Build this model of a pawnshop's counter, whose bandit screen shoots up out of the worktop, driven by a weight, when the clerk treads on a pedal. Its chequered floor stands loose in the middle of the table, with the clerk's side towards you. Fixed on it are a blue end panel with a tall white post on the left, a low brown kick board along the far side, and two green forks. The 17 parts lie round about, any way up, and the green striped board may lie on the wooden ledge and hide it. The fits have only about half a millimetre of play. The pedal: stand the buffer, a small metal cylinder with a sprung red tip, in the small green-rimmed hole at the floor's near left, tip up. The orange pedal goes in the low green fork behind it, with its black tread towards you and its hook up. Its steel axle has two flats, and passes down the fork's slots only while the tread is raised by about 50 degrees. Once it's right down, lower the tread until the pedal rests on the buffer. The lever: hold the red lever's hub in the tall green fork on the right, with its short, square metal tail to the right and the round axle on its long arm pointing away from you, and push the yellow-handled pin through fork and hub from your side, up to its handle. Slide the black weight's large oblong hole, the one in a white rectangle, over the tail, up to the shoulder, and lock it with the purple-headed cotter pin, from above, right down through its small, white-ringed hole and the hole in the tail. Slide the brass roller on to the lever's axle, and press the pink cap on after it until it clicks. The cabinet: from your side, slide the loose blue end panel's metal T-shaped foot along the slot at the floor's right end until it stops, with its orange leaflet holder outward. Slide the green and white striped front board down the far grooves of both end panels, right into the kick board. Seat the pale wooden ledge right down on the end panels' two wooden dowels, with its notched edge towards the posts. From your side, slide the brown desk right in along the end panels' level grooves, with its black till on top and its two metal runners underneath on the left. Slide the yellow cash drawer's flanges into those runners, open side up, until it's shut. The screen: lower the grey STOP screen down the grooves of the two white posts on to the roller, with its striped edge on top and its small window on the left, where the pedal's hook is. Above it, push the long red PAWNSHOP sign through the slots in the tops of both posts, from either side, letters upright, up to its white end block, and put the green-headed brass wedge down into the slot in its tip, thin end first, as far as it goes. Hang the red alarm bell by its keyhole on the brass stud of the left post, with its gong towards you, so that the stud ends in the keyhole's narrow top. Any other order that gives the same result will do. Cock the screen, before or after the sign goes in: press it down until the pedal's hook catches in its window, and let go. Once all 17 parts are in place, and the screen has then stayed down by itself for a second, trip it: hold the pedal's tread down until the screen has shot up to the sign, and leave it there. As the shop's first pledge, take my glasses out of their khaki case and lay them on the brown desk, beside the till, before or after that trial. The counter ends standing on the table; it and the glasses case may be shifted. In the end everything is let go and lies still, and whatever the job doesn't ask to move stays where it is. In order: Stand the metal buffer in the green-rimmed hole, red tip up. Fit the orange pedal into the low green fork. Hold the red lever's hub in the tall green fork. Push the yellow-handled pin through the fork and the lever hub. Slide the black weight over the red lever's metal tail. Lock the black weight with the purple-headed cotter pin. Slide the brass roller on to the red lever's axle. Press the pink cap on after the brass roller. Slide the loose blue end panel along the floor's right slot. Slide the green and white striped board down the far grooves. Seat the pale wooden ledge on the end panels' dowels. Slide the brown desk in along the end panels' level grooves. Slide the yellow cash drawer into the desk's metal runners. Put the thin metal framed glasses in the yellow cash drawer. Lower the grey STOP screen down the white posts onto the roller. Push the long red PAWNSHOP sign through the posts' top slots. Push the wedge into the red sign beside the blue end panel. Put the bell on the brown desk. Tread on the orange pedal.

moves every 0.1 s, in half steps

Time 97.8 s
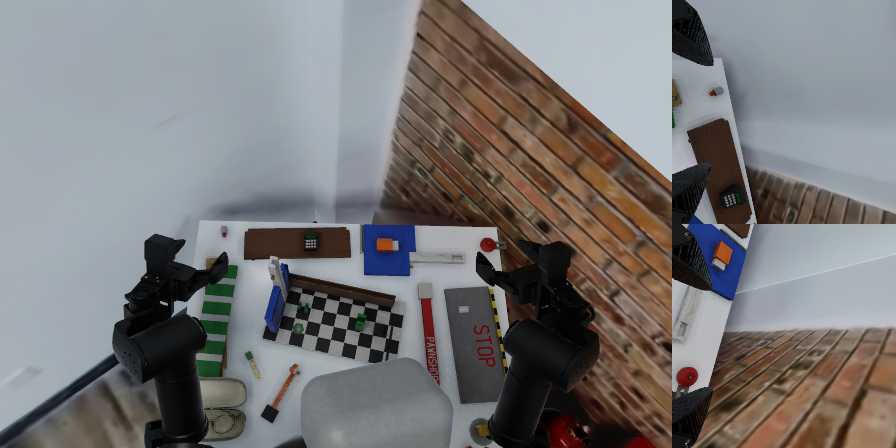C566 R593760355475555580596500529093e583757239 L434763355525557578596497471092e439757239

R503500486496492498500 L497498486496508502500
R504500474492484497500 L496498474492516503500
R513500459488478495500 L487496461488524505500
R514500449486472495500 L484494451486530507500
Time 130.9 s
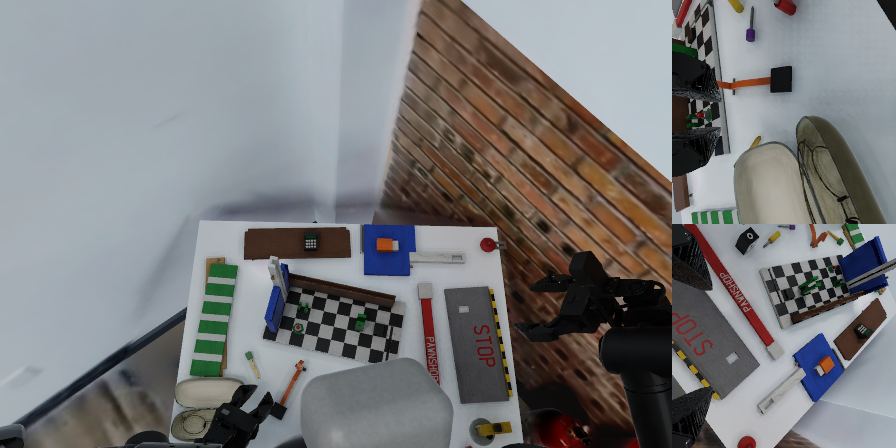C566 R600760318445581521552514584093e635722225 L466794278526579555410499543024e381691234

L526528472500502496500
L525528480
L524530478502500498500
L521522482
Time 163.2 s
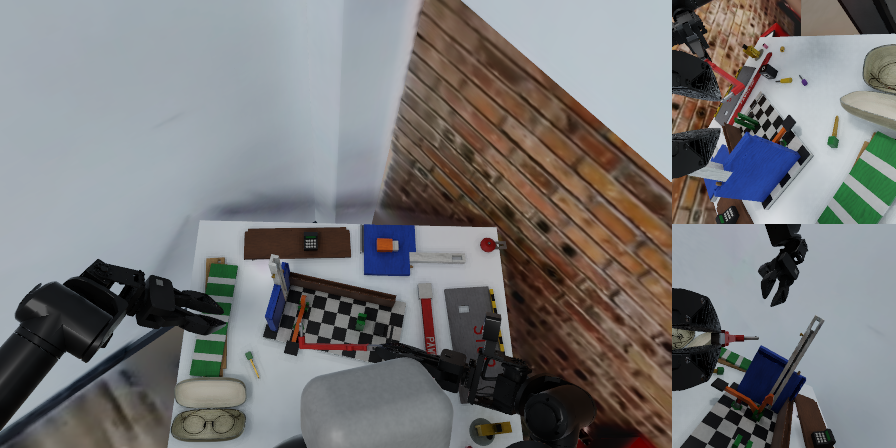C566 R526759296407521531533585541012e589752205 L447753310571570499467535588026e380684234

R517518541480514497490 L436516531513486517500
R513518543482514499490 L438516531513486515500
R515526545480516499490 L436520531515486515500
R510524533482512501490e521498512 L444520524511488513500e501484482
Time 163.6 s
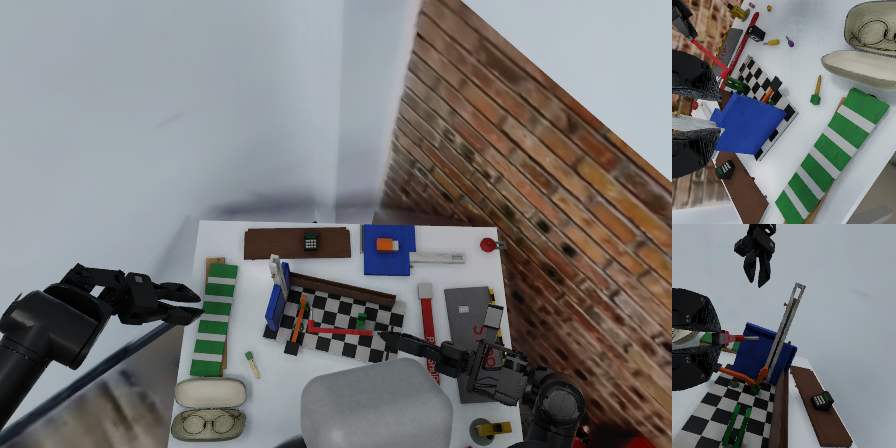C566 R529764305412527538538589524012e588754212 L435756317562577513455521587026e380684229

R509532535478514502490e536492505 L451522518509490511500e501484488
R511550537472516498490 L451520520509490513500
R508556533472516500490 L467514510505492510500
R506544530478512500490e534488503 L488504503
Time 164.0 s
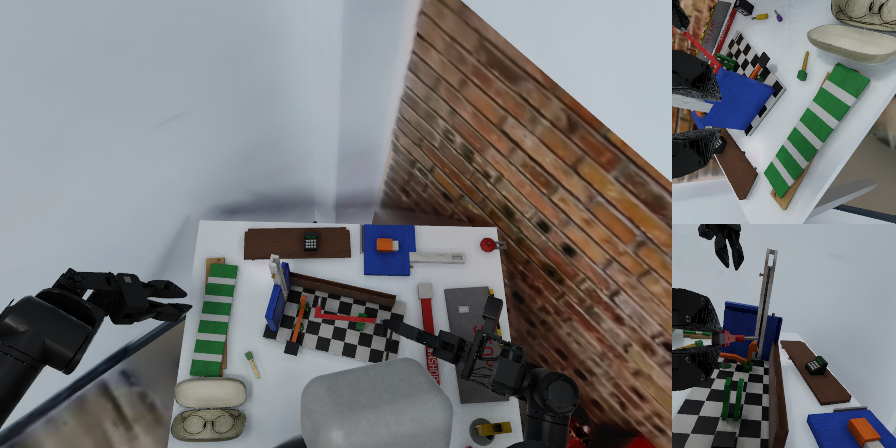C566 R532772313417535543540592504012e593753213 L428760320556580520450514585026e380682228

R504534522484510499490e546484499
R501534508488506499490
R498530502490504501490
R502524506492504501490e514494503
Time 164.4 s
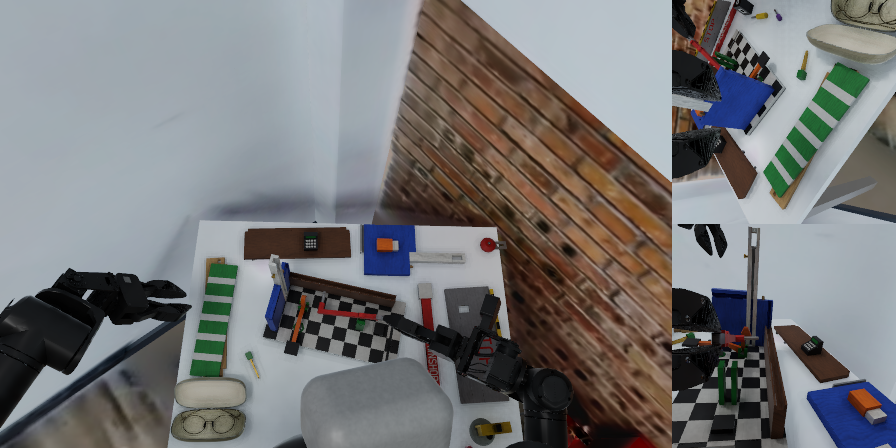C566 R533778315419538544540591495012e597752213 L428760320556580520449514585026e380682228

R501516508494502500490e516494505
R500514502
R498512502498500500490
R500512502
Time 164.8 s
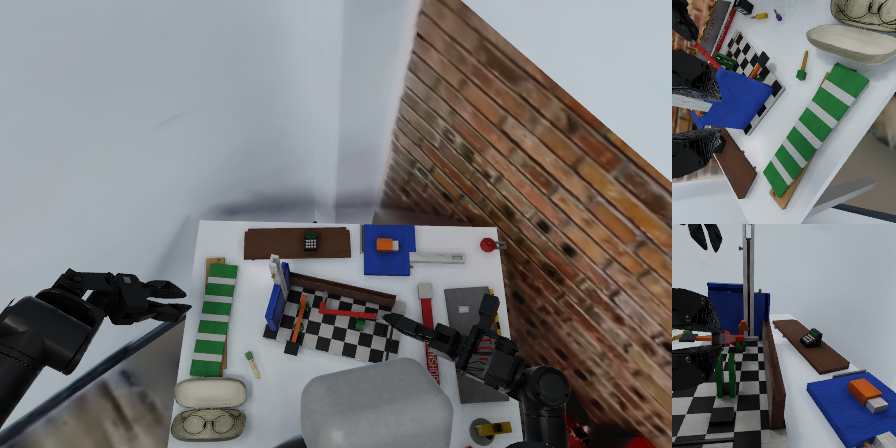C566 R533782316419540544540591492012e599751214 L428760320556580520449514585026e380682228

R500512502498502500490
R500512502
R498508502e508496499
Re510496499
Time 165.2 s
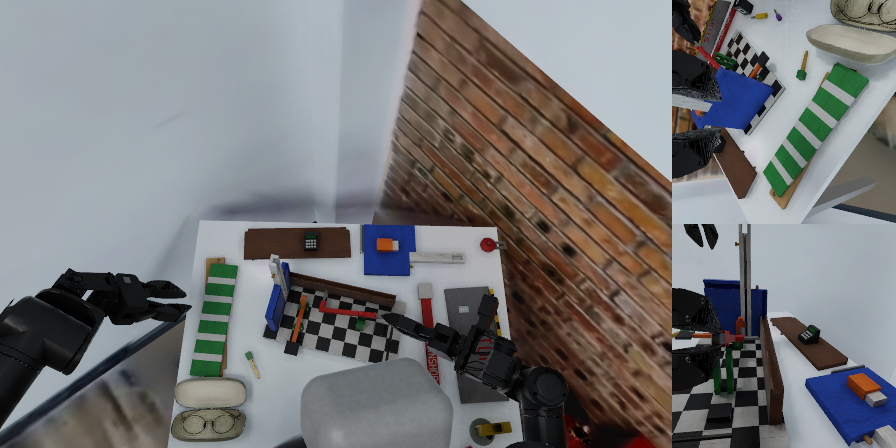C566 R533783317420540545540591491012e599751214 L428760320556580520449514585026e380682228

hold
hold
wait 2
R500502496
R500504494
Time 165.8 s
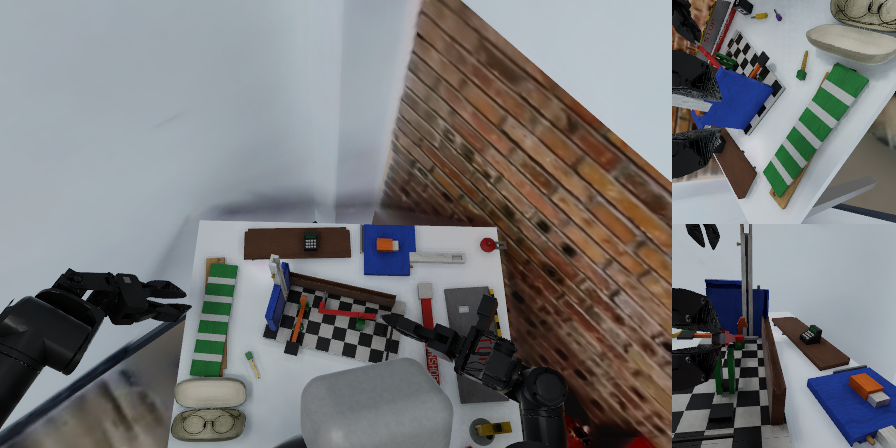C566 R533784317420540544540591491012e600751213 L428760320556581520449514585026e380682228

R502508494
R502506496
R502504498
hold
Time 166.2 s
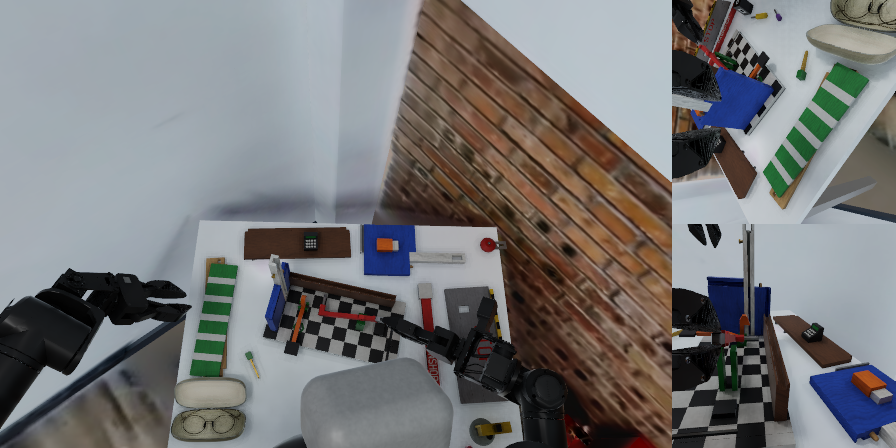C566 R533785316420540544540591491012e600750213 L428760320556581520449514585026e380682228

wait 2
R502502502
R502504502
R502506502
R500504502
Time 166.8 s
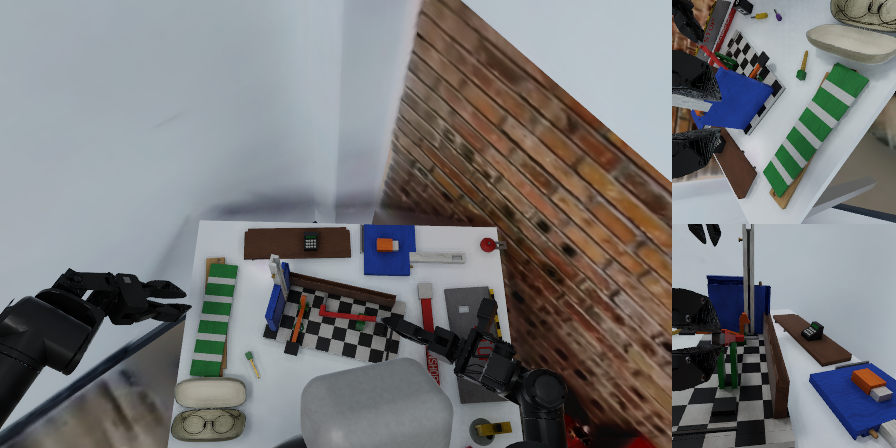C566 R533785316420540544540591491012e600751213 L428760320556581520449514585026e380682228

R500504502
R500504500
hold
R498502500
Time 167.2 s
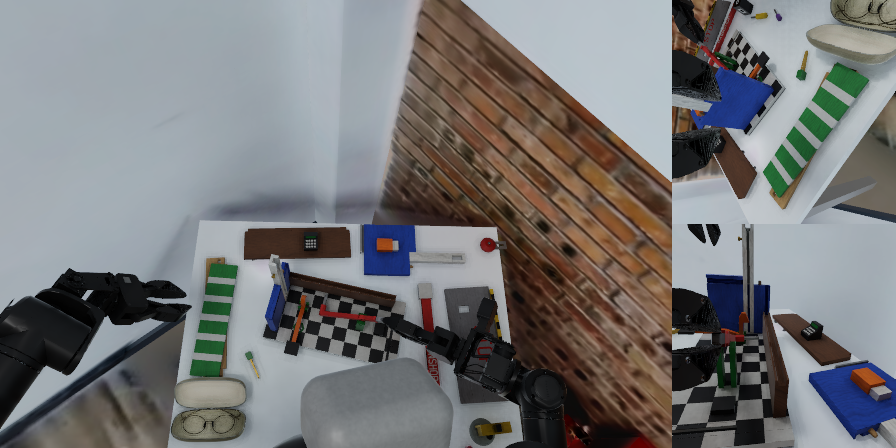C566 R533786316420540544540591491012e600751213 L428760320556581520449514585026e380682228

R498506500
R500508500e510496501
R498506500e510496501
R500504498
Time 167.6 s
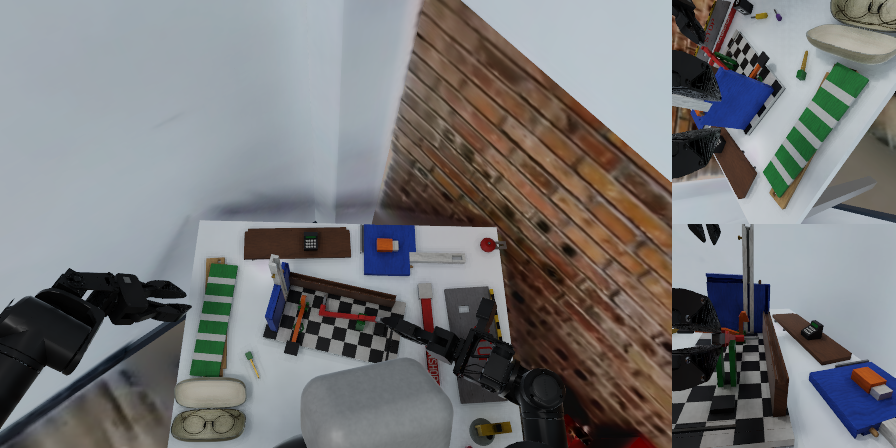C566 R533787316420540544540591491012e600750213 L428760320556581520449514585026e380682228

hold
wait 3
R500508500
R500512500
R500516500
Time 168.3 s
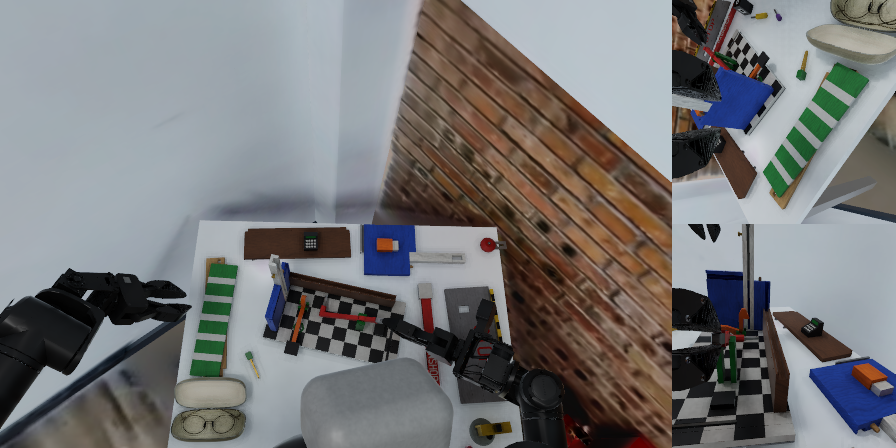C566 R533788316420540544540591491012e601750213 L428760320556581520449514585026e380682228

R498510500
R498510502
R498512502
R498510500
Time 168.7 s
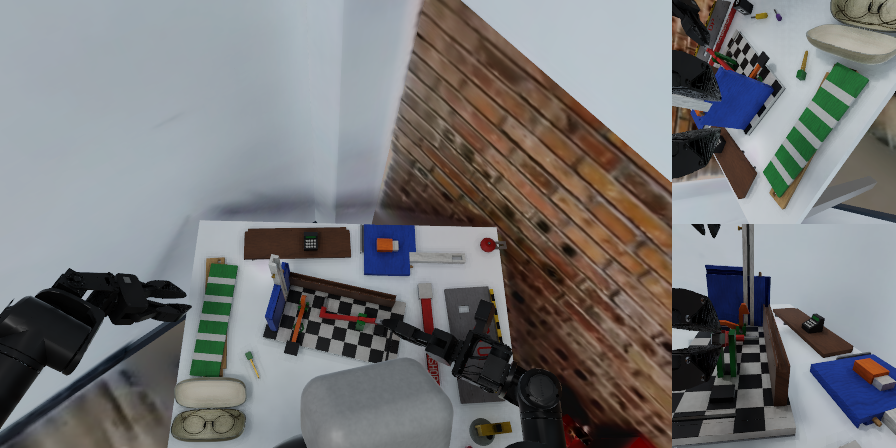C566 R533791316420540544540591491012e600750213 L428760320556581520449514585026e380682228

hold
hold
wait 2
L521512488500504502500
L542524477500508506500
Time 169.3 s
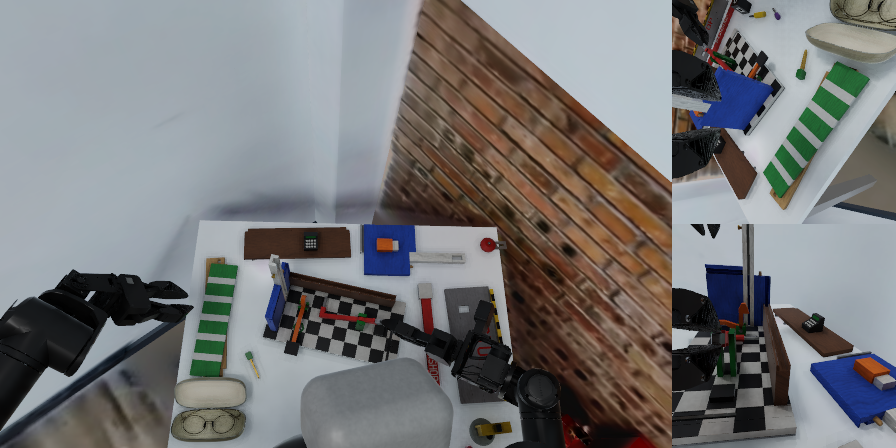C566 R533791316420540544540591491012e600750213 L430761319555581520450513586026e380682228

L557532464501510508500
L561532463501510508500
L561532461498512506500
L563534463498512506500
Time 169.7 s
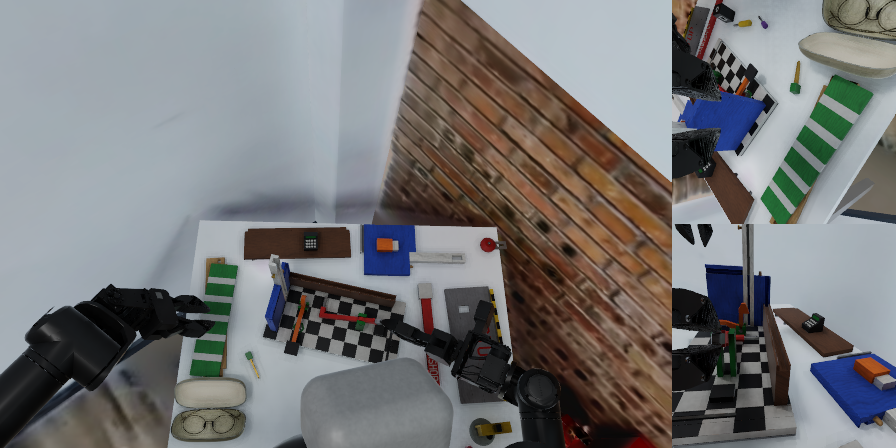C566 R533791316420540544540591491012e600750213 L441767313551584517455509589026e380682229

L565534463500512504500
L567534461500512504500
L546524471498508502500
L548522470500508500500
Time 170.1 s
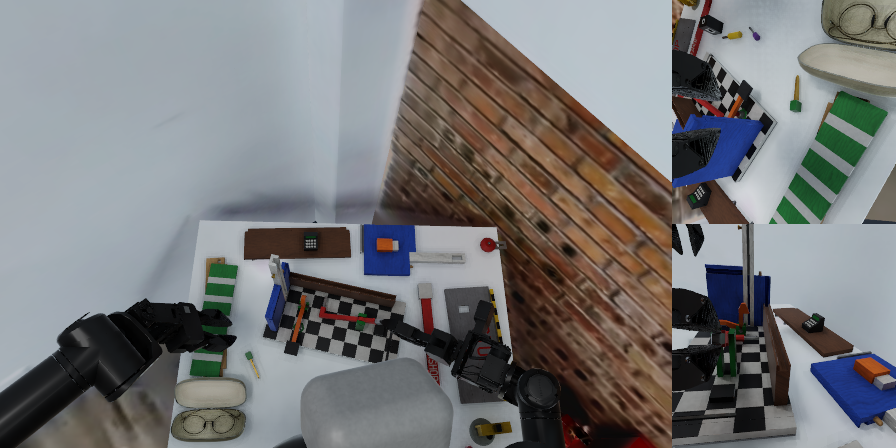C566 R533791316420540544540591491012e600750213 L451773307549586515460507591026e380684232

L552528470502508502500
L567534459500512500500
L548524470500510498500
L546524471500508498500
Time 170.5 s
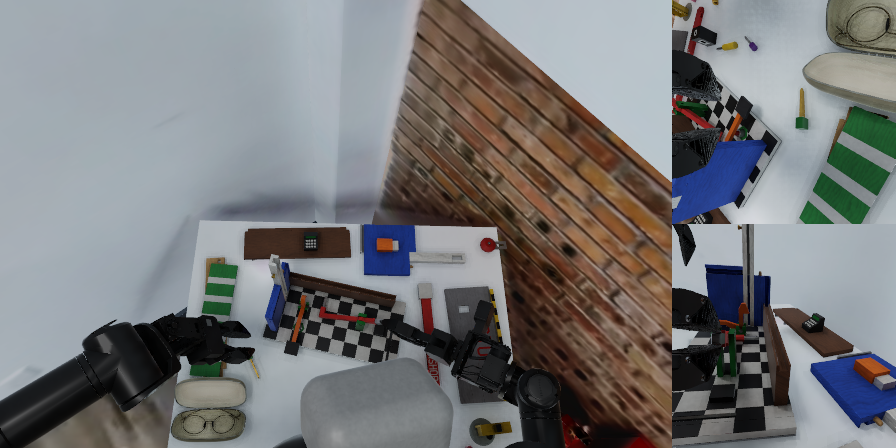C566 R533791316420540544540591491012e600750213 L461778302550586514465505594026e380686236

L552528470504506498500
L567532459502510496500
L546524469500508498500
L548522470500506496500
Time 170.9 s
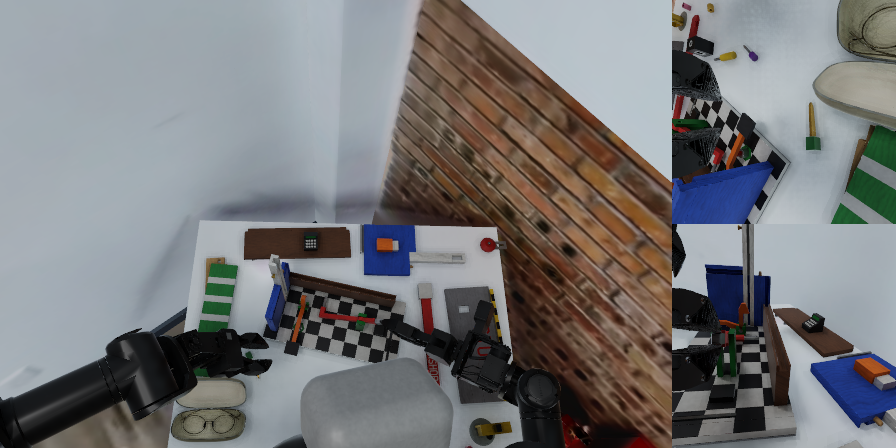C566 R533791316420540544540591491012e600750213 L470783297551585514469503595026e381689240

L554528470504506496500
L565534459502508494500
L546524467500506494500
L546522469499504492500
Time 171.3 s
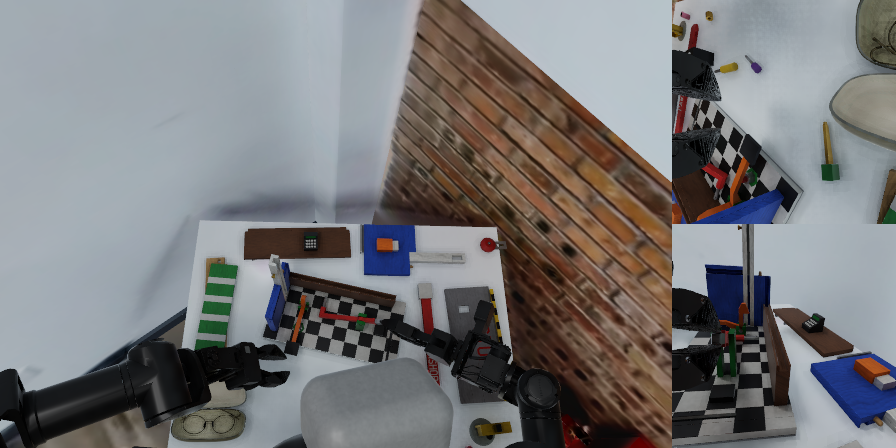C566 R533791316420540544540591491012e600750213 L480788292555583515472501596026e382693245

L554528468503502492500
L565534459501504492500
L546524467500504494500
L544524469501502492500e509536509
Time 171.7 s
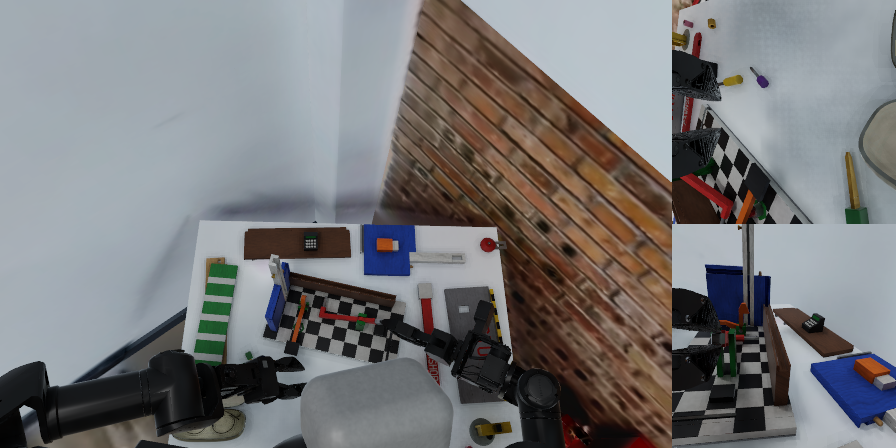C566 R533791316420540544540591491012e600750213 L490793286559579516474500597026e384698250

L550530470503500490500e513544509
L563534459501500488500
L544524473499500492500
L540524471497500492500
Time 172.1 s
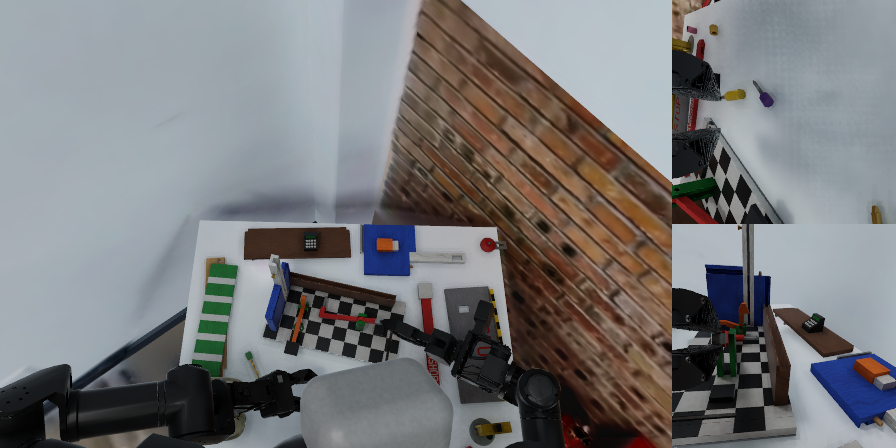C566 R533791316420540544540591491012e600750213 L499798281564575518473500596026e387706252

L539524481501500492500
L538524475500500494500
L531520482500500496500
L527516486500500494500
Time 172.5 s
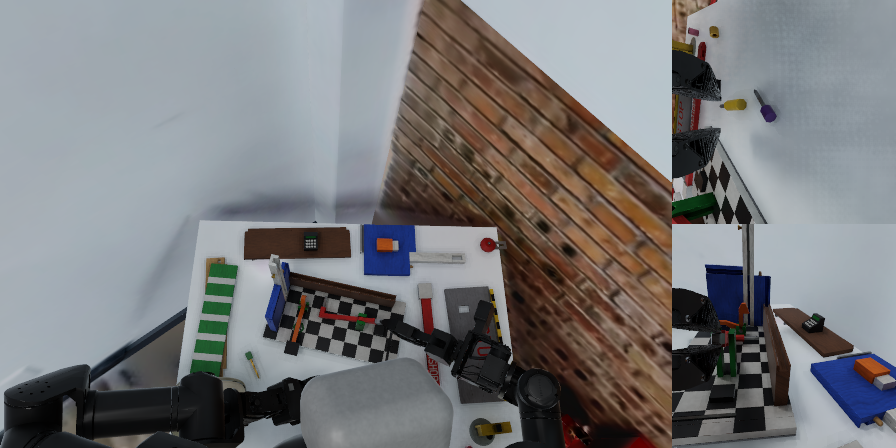C566 R533791316420540544540591491012e600750213 L506802278567572519473499596026e390712254

L521514490
L515514491
L514510493
L512512493500500498500
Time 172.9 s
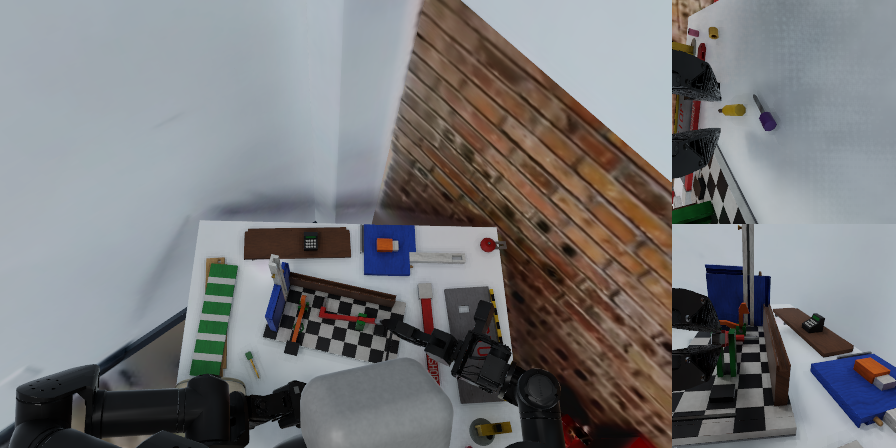C566 R533791316420540544540591491012e600750213 L509804277568571519473500596026e391715255

L512510495
L512510493
L512510495
L508508495
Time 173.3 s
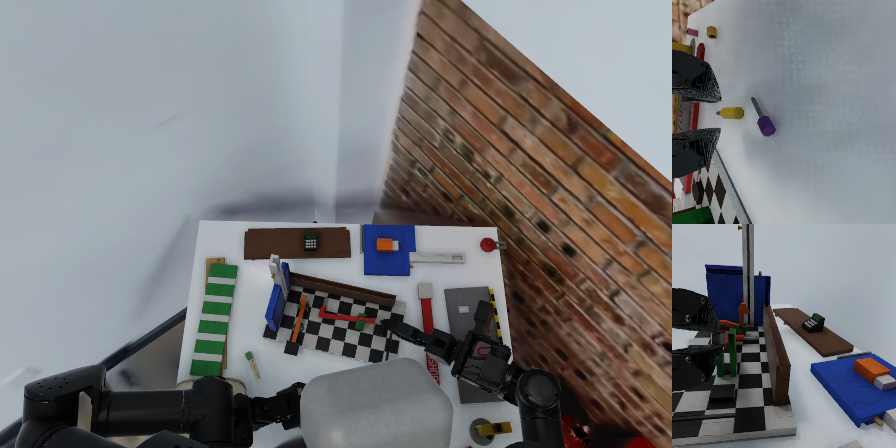C566 R533791316420540544540591491012e600750213 L511805277568570520472500596026e392716256

L504504496
hold
hold
hold
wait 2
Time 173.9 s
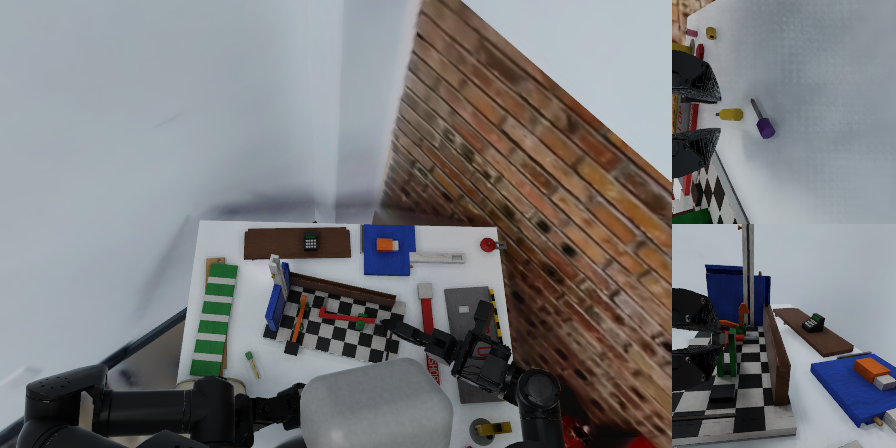C566 R533791316420540544540591491012e600750213 L511805277568571519473500596026e393717256

hold
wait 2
L508510503
L517520507
L514514505
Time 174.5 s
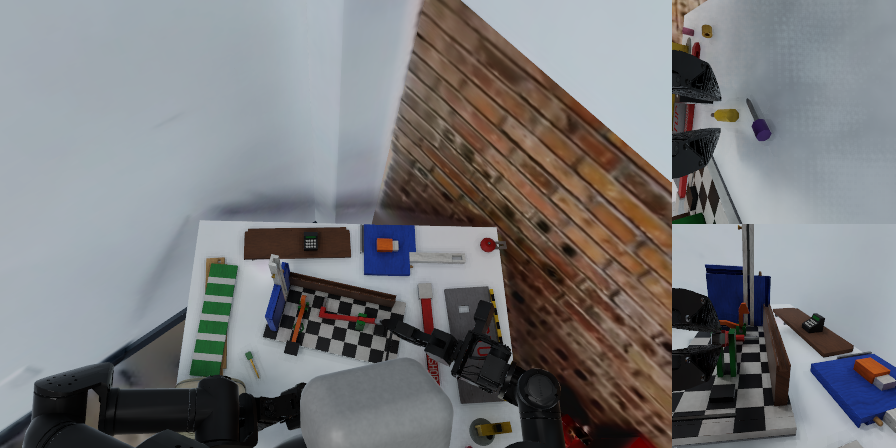C566 R533791316420540544540591491012e600750213 L513808277568571519473500596026e395719258

L512512505
L513512507
L515512507
L513510507
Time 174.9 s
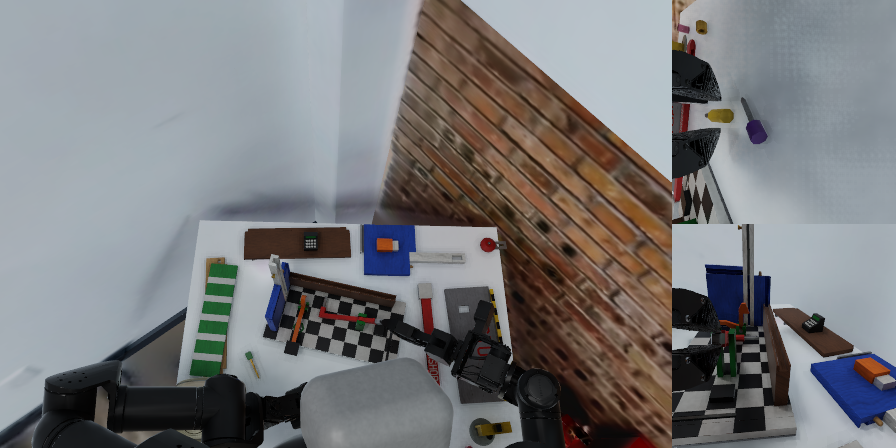C566 R533791316420540544540591491012e600750213 L515811277568571519473500596026e397722259

L510508505
L506504506
L508502505
L508506505
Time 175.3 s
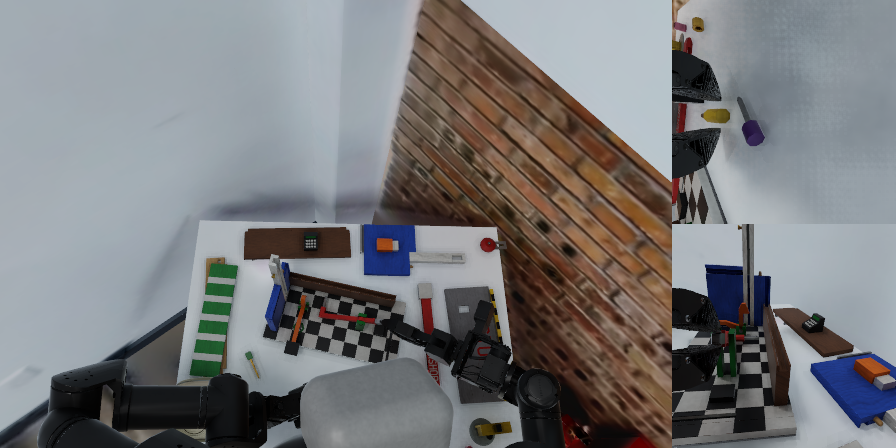C566 R533791316420540544540591491012e600750213 L517812278568571519473500596026e398723260

L510506505
L506504506
L504500506
L500498504
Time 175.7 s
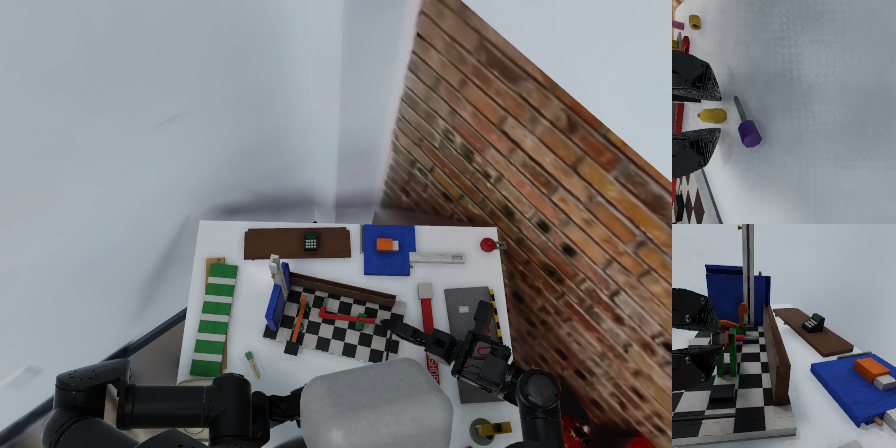C566 R533791316420540544540591491012e600750213 L518813278568571519473500596026e399724260

L502496504
L502496504
L502496504
L502496504
L502498504
L500498502
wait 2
L500498500500500500473
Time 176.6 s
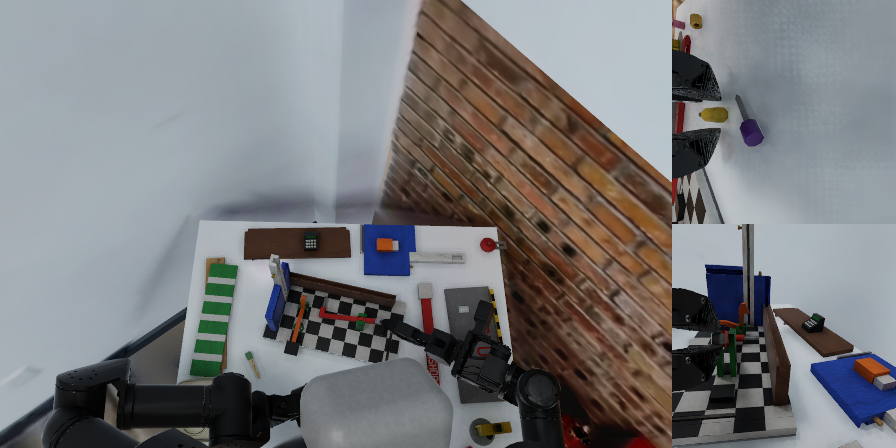C566 R533791316420540544540591491012e600750213 L518813278568571519473500596026e399724260

L500498500500500500473
L500500500500500500481
L498500502500500500486
L498500502500500500486
L498500502500498500486
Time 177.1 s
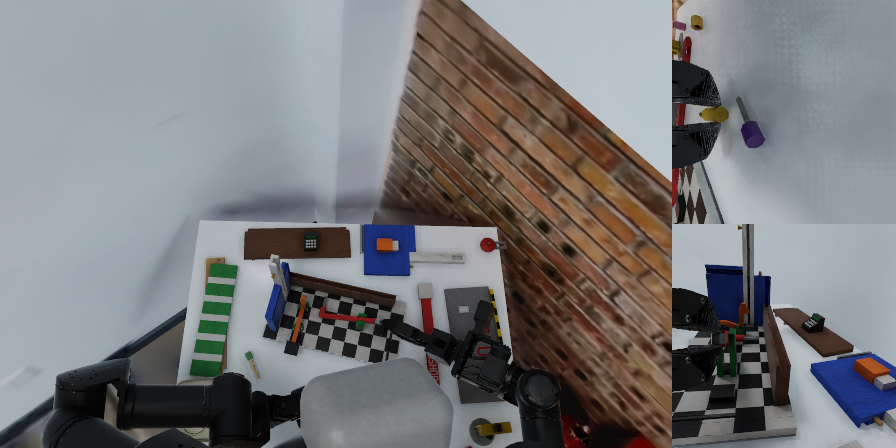C566 R533791316420540544540591491012e600750213 L518813278568571519473500596014e399724260

hold
hold
hold
hold
L500490502
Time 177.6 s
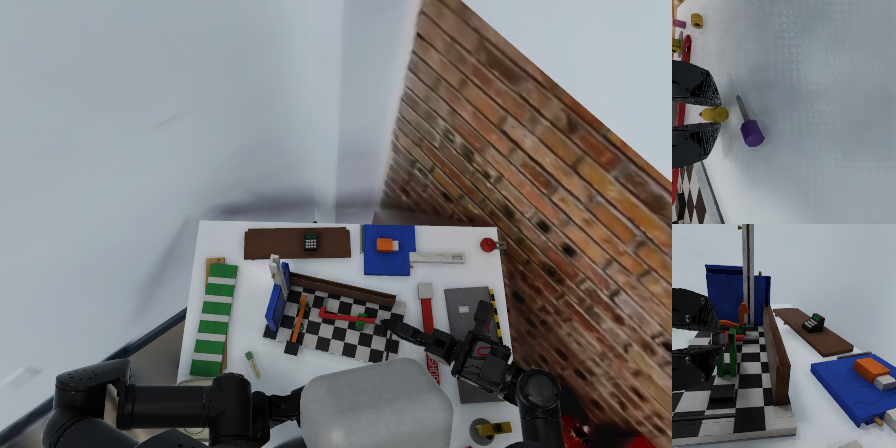C566 R533791316420540544540591491012e600750213 L518813278568571519472501596014e399724260

L500478500
L500466504500498498490
L500460506498494496490
L499464512493486492490
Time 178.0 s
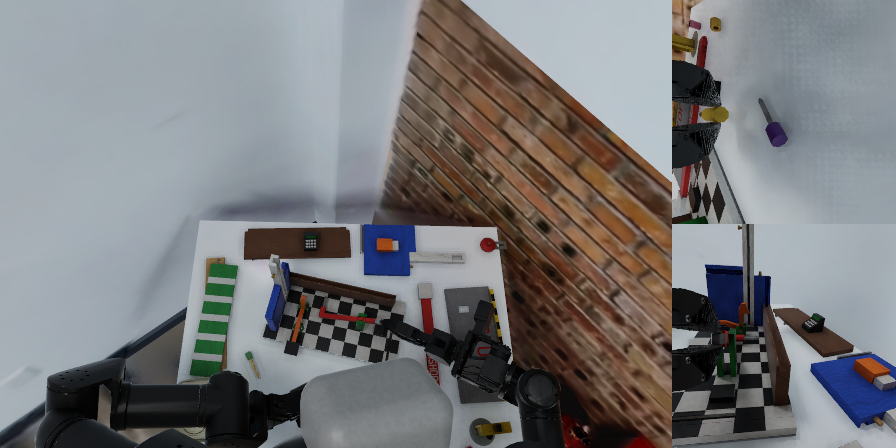C566 R533791316420540544540591491012e600750213 L518806279569570521468503595014e397722259

L499468516491482489490
L499480518489476485490
L499490518487472483490
L495498518483470485490
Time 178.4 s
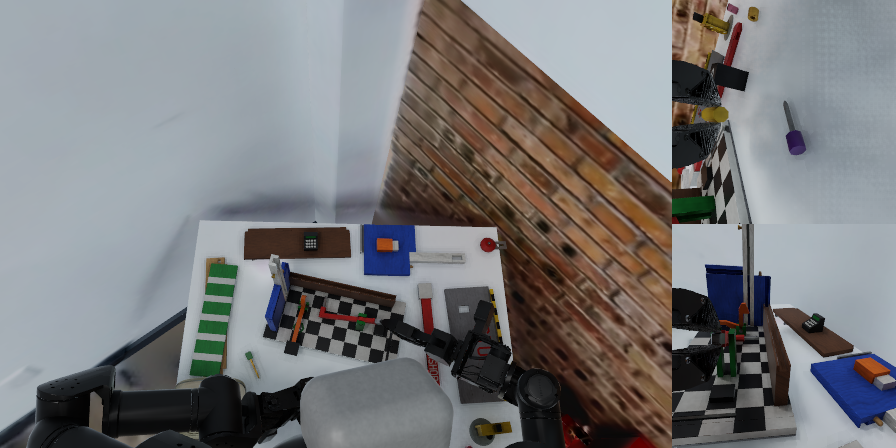C566 R533791316420540544540591491012e600750213 L518802282572564527453516587014e395721256

L493500519483470485490
L495496520485470483490
L495498518485470483490
L495498518485470483490
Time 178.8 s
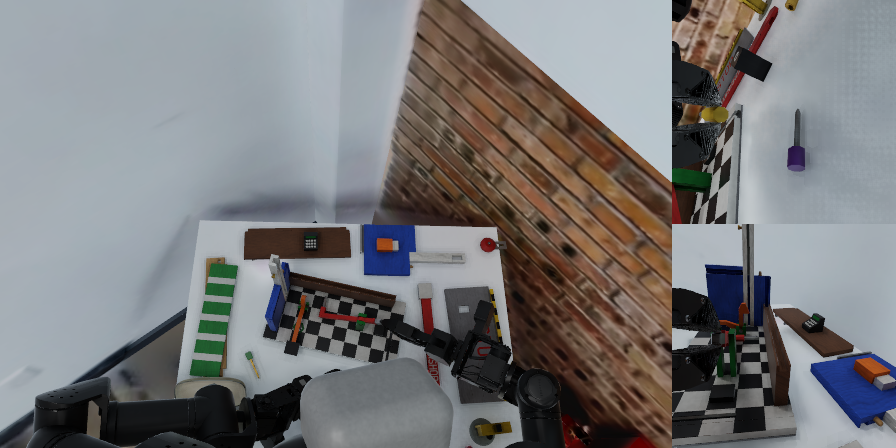C566 R533791316420540544540591491012e600750213 L518800287573558536439532572014e394723252

L497498518485472483490
L497498518483472483490
L499496518483470483490
L501494518485470483490
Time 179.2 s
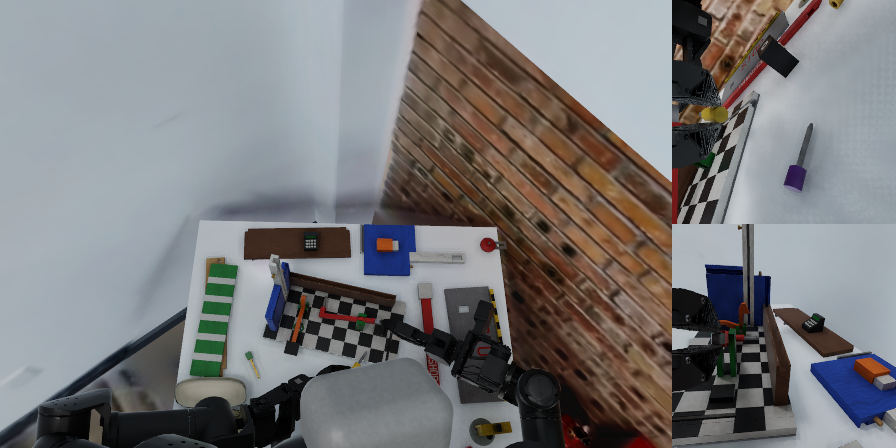C566 R533791316420540544540591491012e600750213 L517799291571554545430548553014e395725248

L503494516485472481490
L501496516485472481490
L501496516485470483490
L503496516485472483490
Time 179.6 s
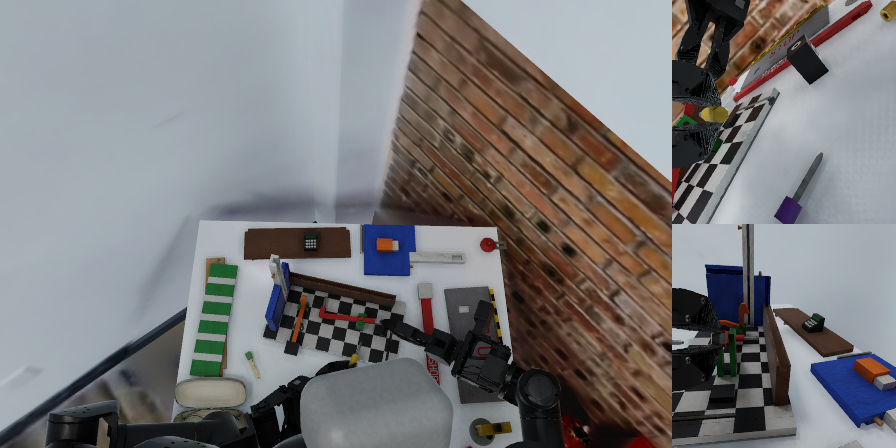C566 R533791316420540544540591491012e600750213 L517798295567550554428561532014e397729245

L505494518485474483490
L503496520489480487490
L505496518493488490490
L505498514496492494490
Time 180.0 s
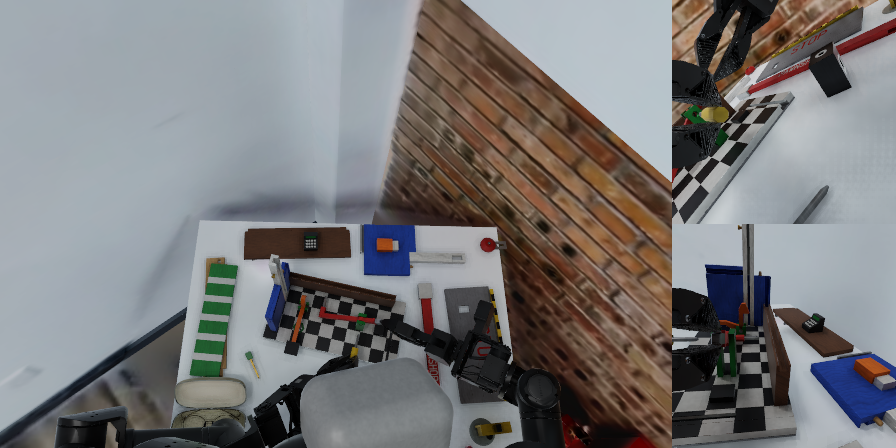C566 R533791316420540544540591491012e600750213 L517797299564549559430569518014e399732244

L505498512498494496490
L505498510
L503500512
L505498514500498500490
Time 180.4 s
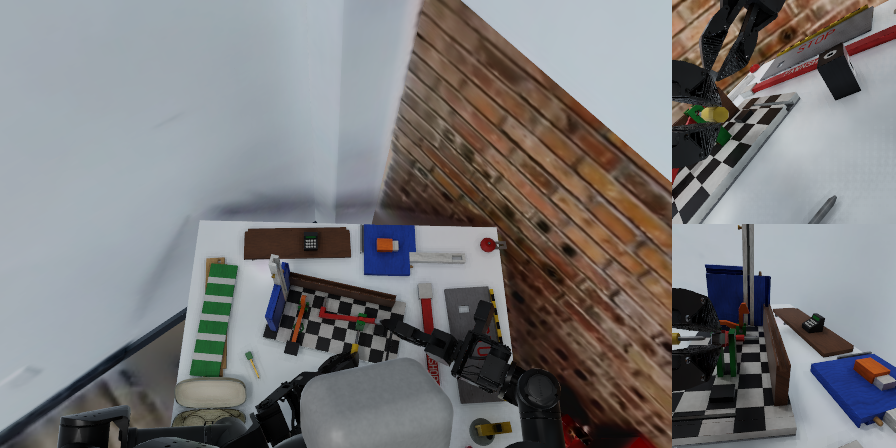C566 R533791316420540544540591491012e600750213 L517797301563549560430570516014e400733244

L505498514
L505498508
L502500504
hold
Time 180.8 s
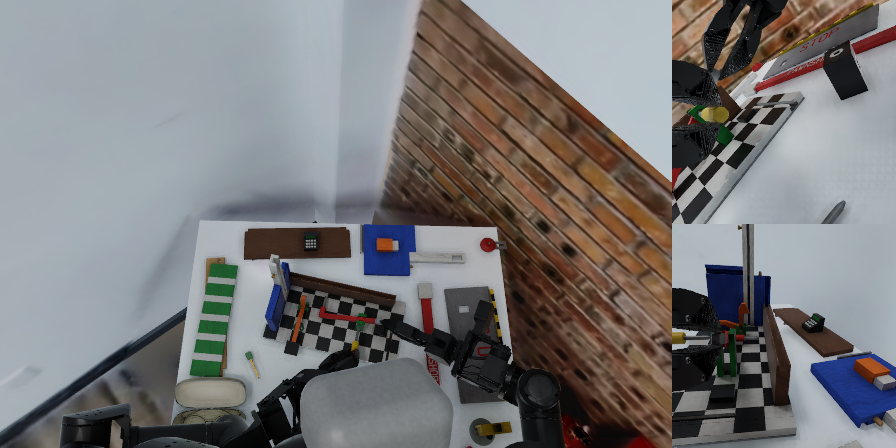C566 R533791316420540544540591491012e600750213 L518797302562549561430570515014e401733245

hold
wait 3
L502500504
L505498508
L503498508
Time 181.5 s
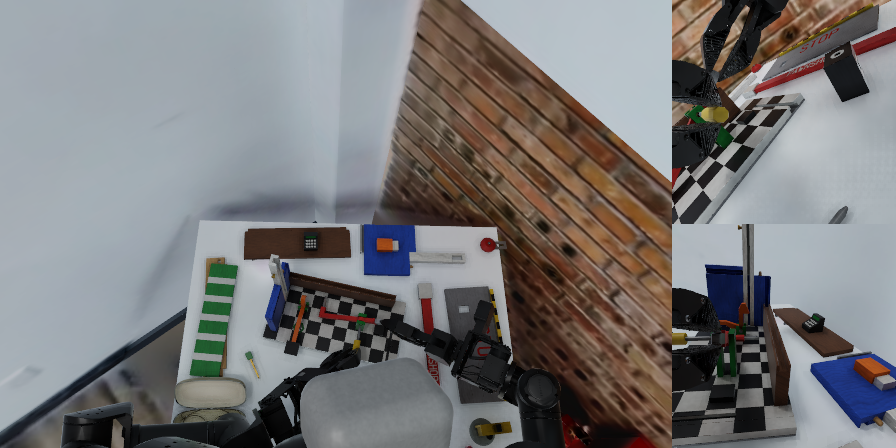C566 R533791316420540544540591491012e600750213 L519796303563549560430570515014e401734245

L501500508
L500502506
L501500508
L501498508
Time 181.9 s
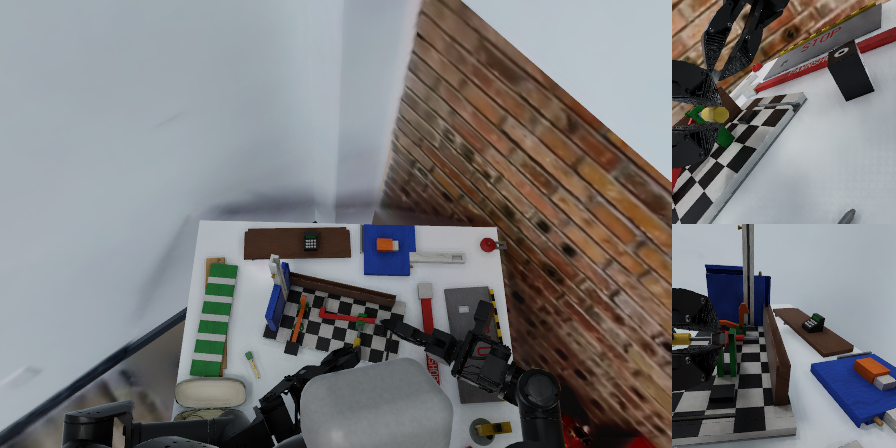C566 R533791316420540544540591491012e600750213 L519797304563549560430570515014e401734246

L501498510
L502500506
hold
hold
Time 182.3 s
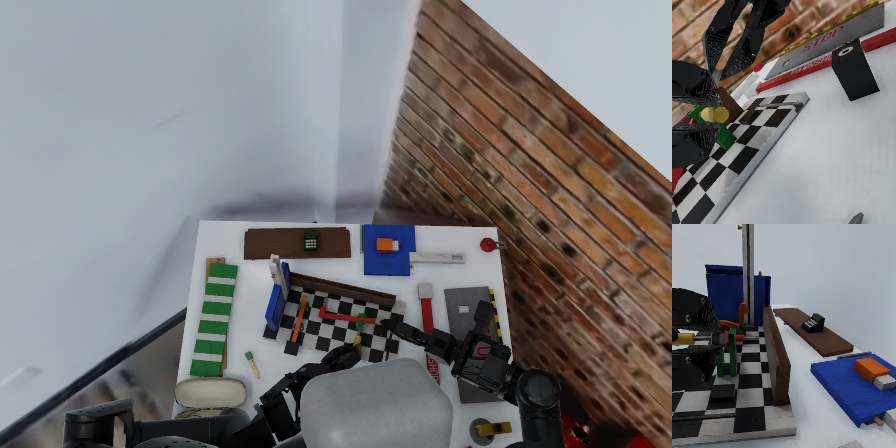C566 R533791316420540544540591491012e600750213 L519797305563549560430570515014e402734246

hold
L501500508
L503500514
L503498520
L503500520
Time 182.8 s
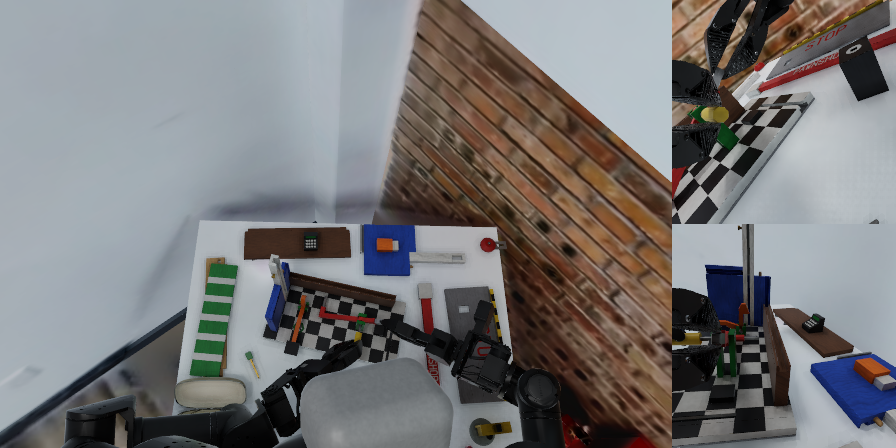C566 R533791316420540544540591491012e600750213 L519797308563549560430570515014e402734247

L503500518
L503500514
L503500514
L503500514
